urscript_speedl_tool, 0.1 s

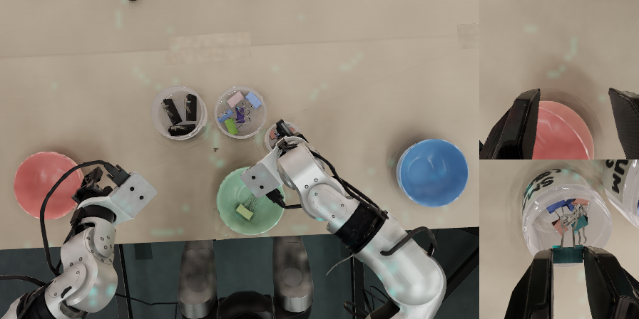R 82 636 13, 2 98 19, -61 -14 78, 18. L -230 611 -49, -16 87 46, 50 48 -72, 44. Camera 722, -1 100 -2, 100 1 0

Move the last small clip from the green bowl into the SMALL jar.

speedl(in_tool([-0.014, 0.007, 0.005, -0.02, -0.06, -0.02]), a=5) # right
rq_move(255) # right
speedl(in_tool([0.000, 0.000, 0.000, 0.00, 0.00, 0.00]), a=5) # left
rq_move(115) # left
